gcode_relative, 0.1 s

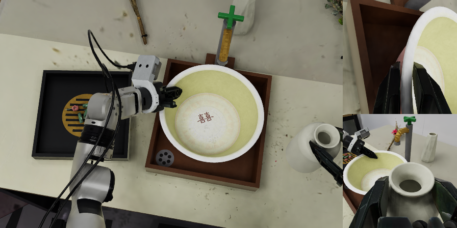R 321 -210 238, 68 69 -26, 71 -70 -2, 45. L 430 74 79, 55 -57 -61, -19 -80 57, 11. Camera 65 19 941, 34 6 -94, 18 -98 0

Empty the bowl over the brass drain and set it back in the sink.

T1 G91 G1 X0.0 Y0.0 Z0.0 A0.0 B0.0 C0.0 S16.4
T2 G91 G1 X0.6 Y-0.2 Z0.2 A0.0 B0.0 C0.0 S0.0
